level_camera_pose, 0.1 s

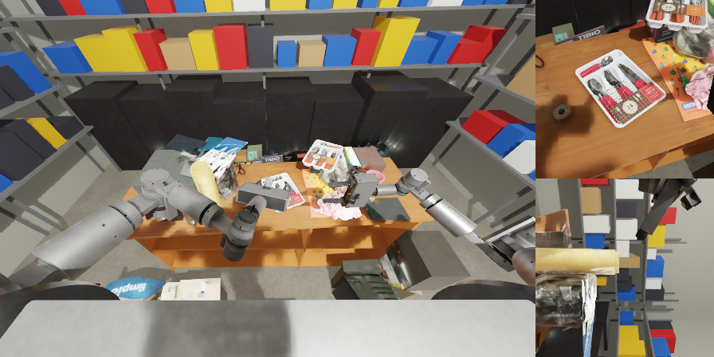R 236 579 465, -100 0 -6, 0 -100 0, 96. L 8 543 479, 23 51 83, 96 0 -27, 96. Base. Camera 1006, -1 72 69, 100 2 0
R559645366400500494500400500096 L502636370523551583596500473096 B500500500

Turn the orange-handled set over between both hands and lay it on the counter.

R559645366400500494500400500095 L502636370523551583596501473096 B509495498
